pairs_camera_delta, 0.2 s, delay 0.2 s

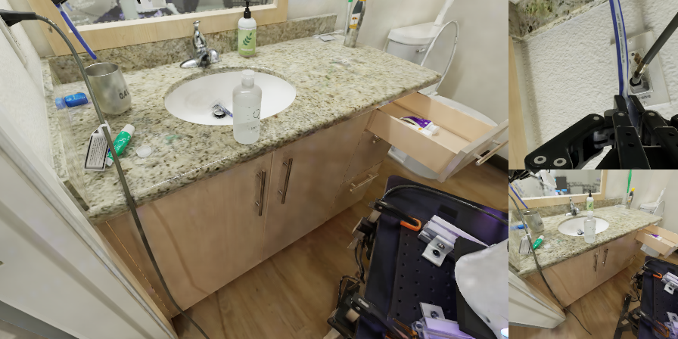R -385 -340 483, -89 42 17, 9 54 -84, 10. Camera 366, 3 -71 -71

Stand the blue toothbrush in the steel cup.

position x=+2 y=+15 z=+17 rotation rx=+0.2 ry=+0.1 rz=-0.1 grip=-10
